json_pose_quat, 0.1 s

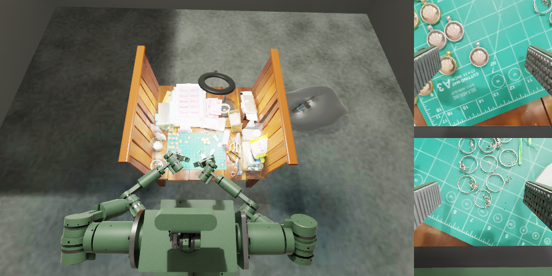R 496 -33 34, 38 19 -91, 44 -90 0, 85. L 517 117 40, 30 -12 -95, -38 -93 -1, 85. Camera 24 -42 1487, 41 -2 -91, 1 -100 2
{"right": {"position": [0.496, -0.033, 0.034], "rotation": [0.050, -0.951, -0.219, -0.210], "gripper": 0.085}, "left": {"position": [0.517, 0.117, 0.040], "rotation": [0.029, 0.968, -0.189, 0.163], "gripper": 0.085}}

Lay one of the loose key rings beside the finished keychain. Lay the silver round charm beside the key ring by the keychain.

{"right": {"position": [0.496, -0.033, 0.032], "rotation": [0.046, -0.951, -0.220, -0.213], "gripper": 0.077}, "left": {"position": [0.521, 0.120, 0.036], "rotation": [0.028, 0.970, -0.189, 0.149], "gripper": 0.079}}
